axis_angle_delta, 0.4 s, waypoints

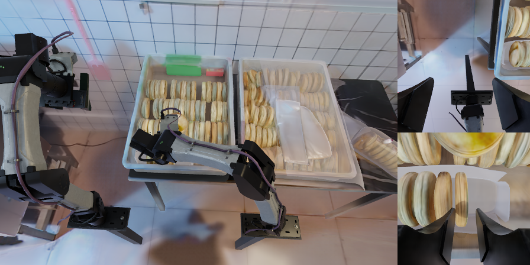R 231 59 113, 65 -3 -76, 1 -100 5, 30. L 273 353 316, 47 -1 -88, -1 -100 1, 87. Camera -159 -44 922, 51 1 -86, 4 -100 2

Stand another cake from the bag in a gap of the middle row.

right position: 0.0 0.1 -2.0; rotation: 0.93 -0.26 0.25 1.6; gripper: 3.1
left position: 0.0 0.0 0.0
